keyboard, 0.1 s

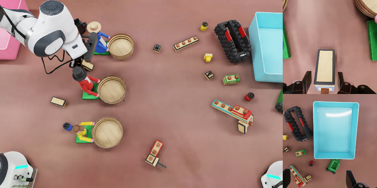R 564 415 532, 2 100 -9, 100 -2 -6, 88. L -288 857 490, -1 100 1, -18 1 -98, 45. Camera 896, -2 93 36, 100 2 0

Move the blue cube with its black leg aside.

L> x4
